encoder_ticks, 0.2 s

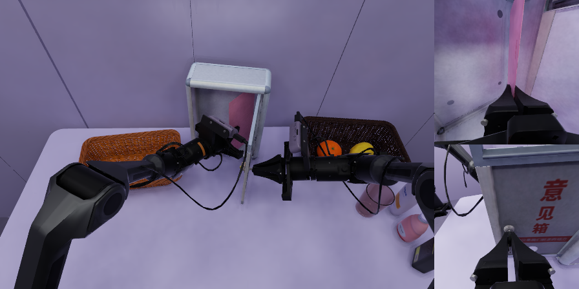R joints -2 114 -58 -94 -67 40, 372 -108 151, 18 93 -33, 98 -20 -5, 4. L joints -29 138 -88 29 -40 -26, 523 -57 132, 70 -69 -20, -69 -72 6, 1. Camera -1 1 709, 63 -1 -78, 0 -100 1
2027,3342,1391,973,1281,2498,4,1718,3624,1046,2383,1596,1747,1

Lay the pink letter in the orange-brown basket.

2026,3344,1388,971,1285,2497,0,1696,3566,1171,2247,1537,1865,0
